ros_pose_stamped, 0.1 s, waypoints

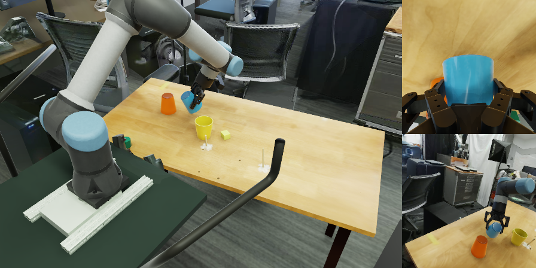R 613 105 78, -35 35 -87, -71 -70 0, 67. Camera -427 -711 909, 64 47 -61, 59 -81 0
pose: {position: {x: 0.6134, y: 0.1048, z: 0.0780}, orientation: {x: -0.893, y: 0.372, z: 0.235, w: 0.097}}
gripper: {position: 0.0670}

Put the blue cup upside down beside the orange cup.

pose: {position: {x: 0.6126, y: 0.1070, z: 0.0774}, orientation: {x: -0.891, y: 0.369, z: 0.247, w: 0.099}}
gripper: {position: 0.0270}
